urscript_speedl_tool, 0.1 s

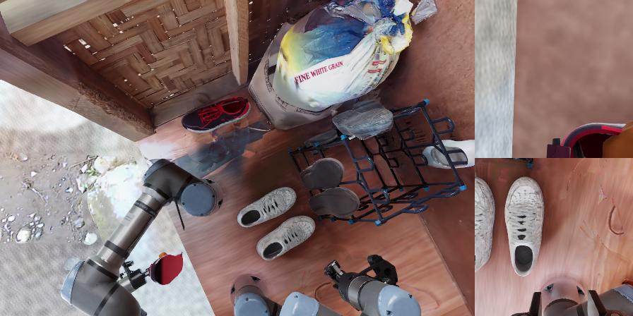R 269 954 -269, -13 99 -9, 55 0 -83, 40. L -323 1555 -360, 85 21 49, 14 -98 16, 11. Camera 1368, 0 100 7, 100 0 0

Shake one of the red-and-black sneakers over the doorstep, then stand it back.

speedl(in_tool([0.000, 0.000, 0.000, 0.00, 0.00, 0.00]), a=5) # right
rq_move(137) # right
speedl(in_tool([0.000, 0.000, 0.000, 0.02, -0.01, 0.00]), a=5) # left
rq_move(254) # left
